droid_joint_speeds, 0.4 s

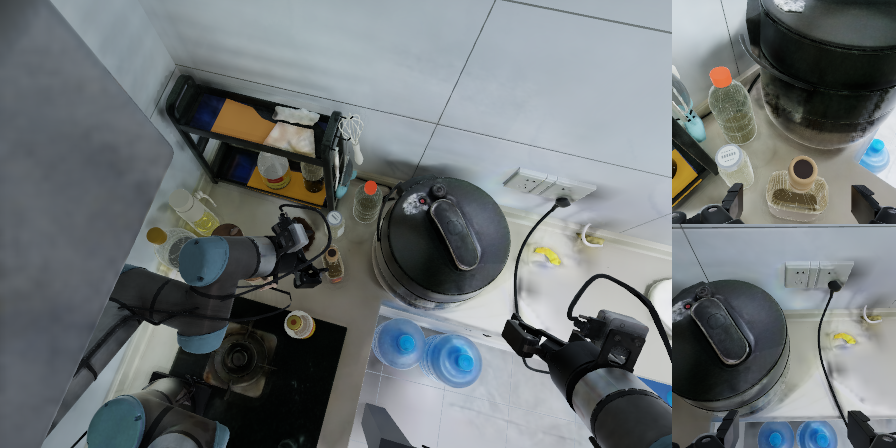R joints -72 -53 -113 -77 81 -163, 373 -370 427, 48 -2 -88, -2 -100 1, 87. L joints -93 -80 -132 -32 63 -138, 441 28 226, 37 -47 -80, -78 -62 1, 88. Camera 268 -62 1020, 30 8 -95, 26 -97 0

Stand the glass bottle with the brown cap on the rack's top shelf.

[0.00, 0.00, 0.00, 0.00, 0.00, 0.00, 0.00, 0.01, 0.01, 0.00, 0.00, 0.00, -0.01, 0.00]
